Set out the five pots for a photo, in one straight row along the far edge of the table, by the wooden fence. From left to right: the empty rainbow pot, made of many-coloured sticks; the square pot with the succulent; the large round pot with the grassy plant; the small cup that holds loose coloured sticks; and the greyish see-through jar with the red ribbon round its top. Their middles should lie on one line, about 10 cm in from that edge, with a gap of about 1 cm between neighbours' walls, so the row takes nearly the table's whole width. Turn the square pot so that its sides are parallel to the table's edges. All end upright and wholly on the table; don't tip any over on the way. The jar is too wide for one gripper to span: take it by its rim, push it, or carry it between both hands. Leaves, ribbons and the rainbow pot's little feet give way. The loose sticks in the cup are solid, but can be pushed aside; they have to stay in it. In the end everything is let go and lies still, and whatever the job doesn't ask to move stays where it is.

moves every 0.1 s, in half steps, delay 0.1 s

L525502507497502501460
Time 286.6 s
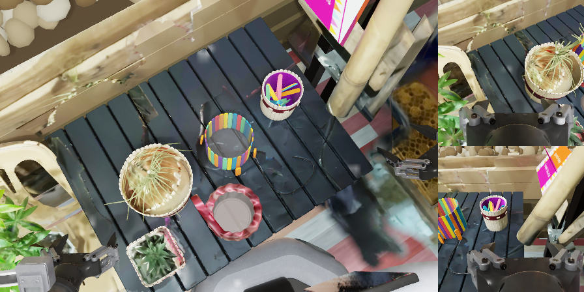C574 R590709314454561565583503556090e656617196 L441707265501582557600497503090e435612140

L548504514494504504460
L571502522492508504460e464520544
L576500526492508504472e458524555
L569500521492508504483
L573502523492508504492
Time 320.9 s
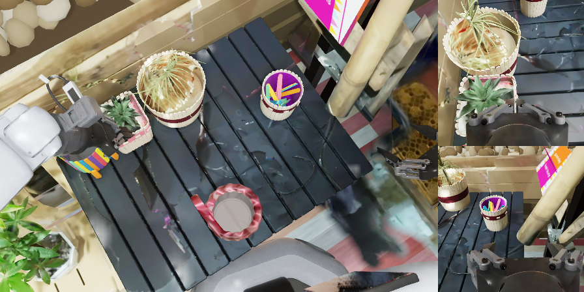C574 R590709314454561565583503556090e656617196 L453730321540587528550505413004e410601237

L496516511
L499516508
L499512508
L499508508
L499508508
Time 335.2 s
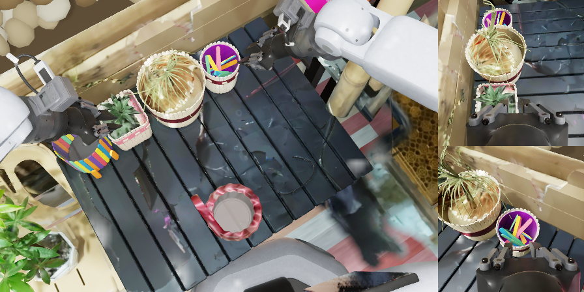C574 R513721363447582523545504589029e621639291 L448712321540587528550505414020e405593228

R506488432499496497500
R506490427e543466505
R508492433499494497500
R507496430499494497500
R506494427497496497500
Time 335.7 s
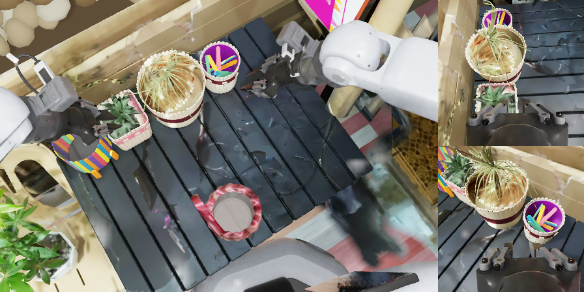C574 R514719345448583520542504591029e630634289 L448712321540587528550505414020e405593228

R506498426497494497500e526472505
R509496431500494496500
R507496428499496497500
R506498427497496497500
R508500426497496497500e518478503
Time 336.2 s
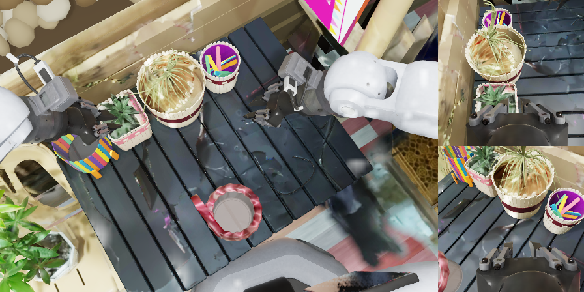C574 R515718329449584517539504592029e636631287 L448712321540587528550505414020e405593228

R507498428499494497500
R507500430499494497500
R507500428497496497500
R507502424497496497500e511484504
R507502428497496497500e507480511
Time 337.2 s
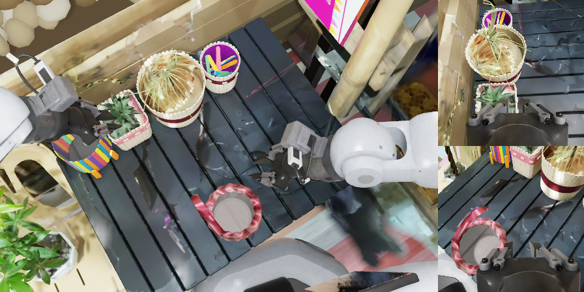C574 R517719297452587512534505594029e640628286 L448712321540587528550505414020e405593228

R501504481
R499508480498498499500
R498508478e486490520
R498508482e484484526
R500506487
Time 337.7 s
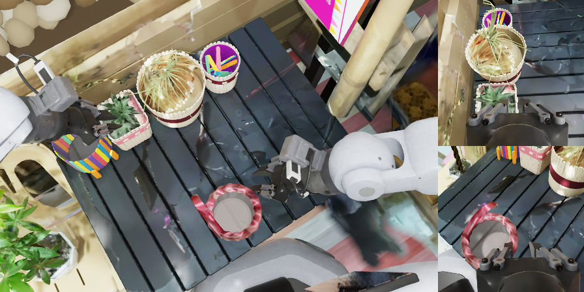C574 R517721292453587511533506594029e638624291 L448712321540587528550505414020e405593228

R499506487499498497500
R497506486e484490520
R498506489e482484525
R502504494
hold
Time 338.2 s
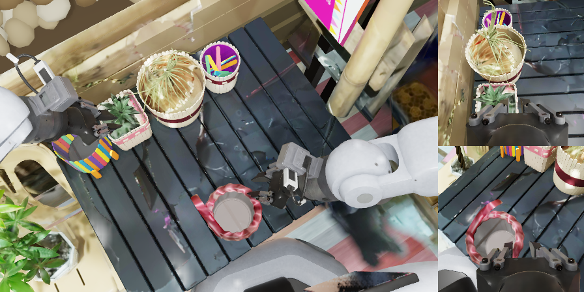C574 R517722289453588510532506595029e634623296 L448712321540587528550505414020e405593228

hold
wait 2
R489518502
R479536505
R486532503
R492530504e473500520
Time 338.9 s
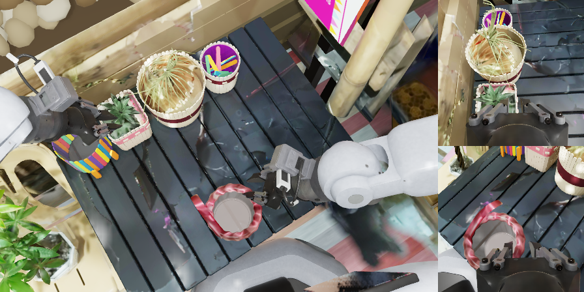C574 R514726290453588510532506595029e631624297 L448712321540587528550505414020e405593228

R489528502e468498522
R489528507
R492524505
R492520504
R496518500e481498512
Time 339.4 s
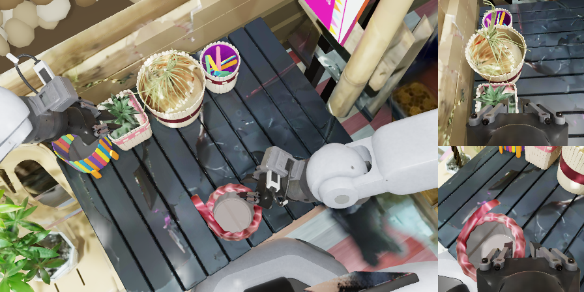C574 R511732291453588510532506595029e625625300 L448712321540587528550505414020e405593228

R496516500e479494516
R497514503
R497514503
R497510501
R498508499500500500470
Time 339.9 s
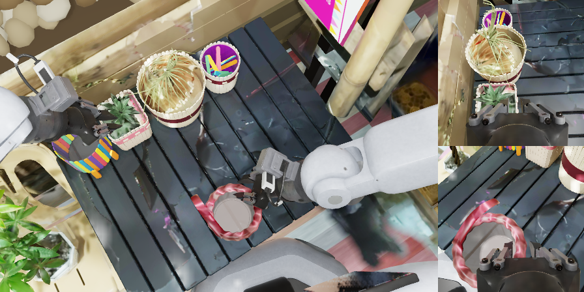C574 R509735291453588510532506595029e622625302 L448712321540587528550505414020e405593228

R499506497500500500470e490494511
R501504498500498500481e490492509
hold
R503502503
R503502503
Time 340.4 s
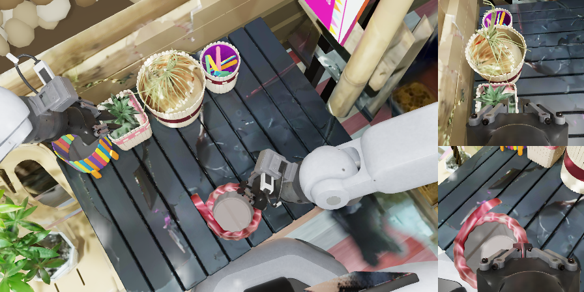C574 R509736290453588510531506595004e620624303 L448712321540587528550505414020e405593228

R503502503
R504502501
R504502501
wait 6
R502484501
R502468501
R496448500
R489436500
R489456500
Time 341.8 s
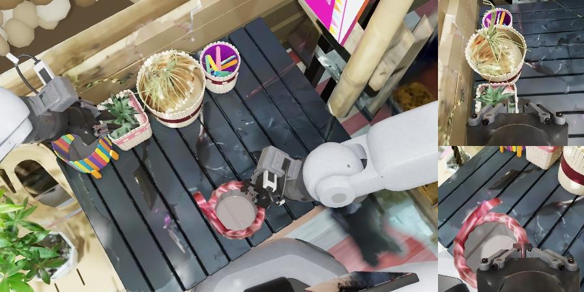C574 R510730291454588510531505595004e622622304 L448712321540587528550505414020e405593228

R490480498
R496496499
R496496499
R496496499
R496496499
R496496499
R496498499
hold
Re493496506
Re493494506
hold
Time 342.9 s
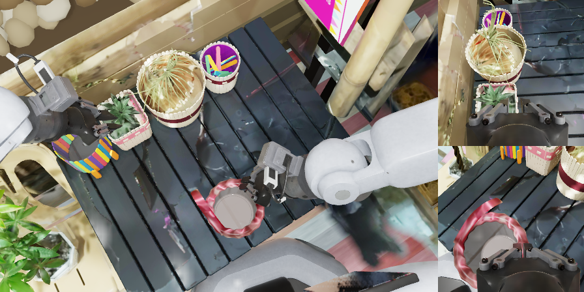C574 R509726291453588510531506595004e623620304 L448712321540587528550505414020e405593228

hold
hold
R507498526500504500497
R518498556500510500497
R518498556503508499497
R518498556500510500497
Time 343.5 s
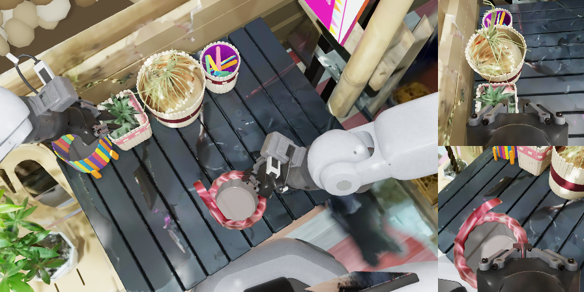C574 R511726296454588512534506594004e625618305 L448712321540587528550505414020e405593228

R522498561500512500497
R528498574503516499497e516476504
R526496567500514500497e514478503
R529498571500514500497
R529500571501514498497
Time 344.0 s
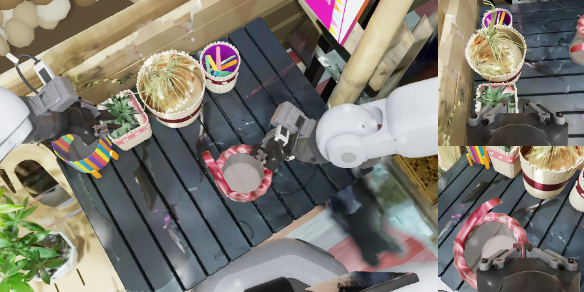C574 R516725311455588516544506590004e628613305 L448712321540587528550505414020e405593228

R524498568502514501497
R525498571502516501497
R527500570500516500497
R526496569500514500497
R529496572503516499497
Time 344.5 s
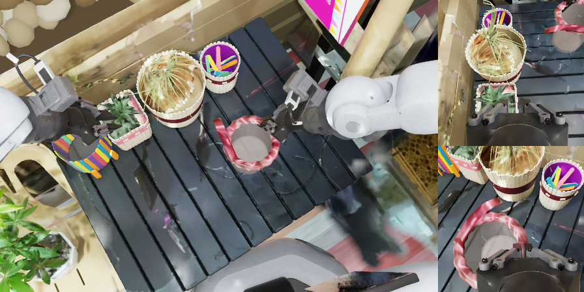C574 R523725328458588522556507583004e631611304 L448712321540587528550505414020e405593228

R527498570503514499497
R530498569500514500497
R536496571500516500497
R534496568503514499497
R531498565500514500497
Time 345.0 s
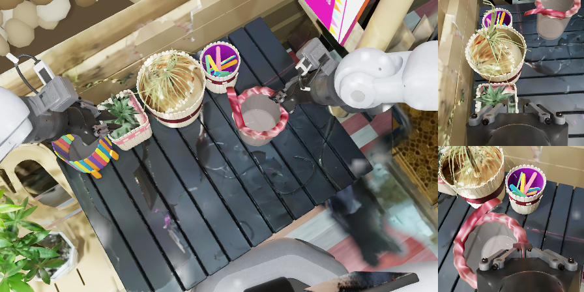C574 R530724345461588527566506575004e632609304 L448712321540587528550505414020e405593228

R532498569500516500497
R531498571503516499497
R526500569500514500497
R520502573500516500497
R516500572502514501497
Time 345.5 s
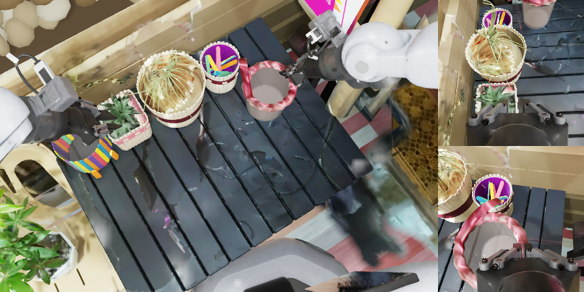C574 R536724359464588531574506567004e631609305 L448712321540587528550505414020e405593228

R508502571500514500497
R504504574500516500497
R499502572502516501497
R497508571501514498497
R492512574501512498497
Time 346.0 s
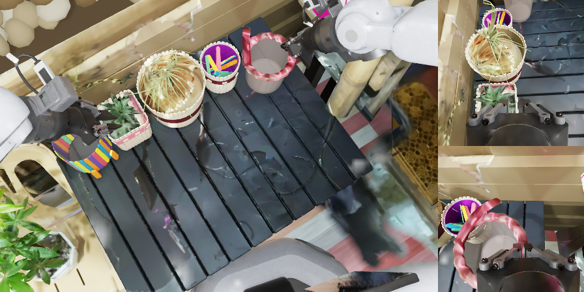C574 R537725376469588536582506557004e625611308 L448712321540587528550505414020e405593228

R489510571502510501497
R495512560500506500497
R495516547e456502516
R495514541
R502510524
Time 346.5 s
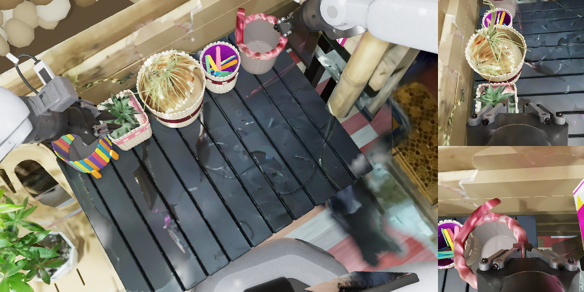C574 R534729391470588537585506553004e613614312 L448712321540587528550505414020e405593228

R504514512
R502520505
R501522503
R501520503
R500516504
